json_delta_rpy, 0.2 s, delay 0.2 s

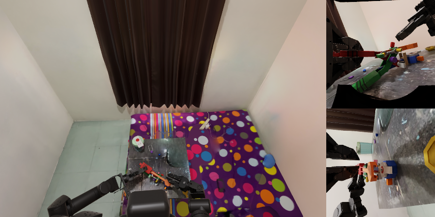R 352 -110 109, 48 79 -38, -85 53 3, 16. L 419 56 100, 52 -84 -16, 18 29 -94, 16. Camera -40 -46 1335, 65 -2 -76, 0 -100 2

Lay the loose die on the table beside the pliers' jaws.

{"right": {"position": {"x": -27.6, "y": -31.6, "z": 3.7}, "rotation": {"roll": -5.8, "pitch": 6.4, "yaw": -8.5}, "grip": 0.29}, "left": {"grip": 0.00}}
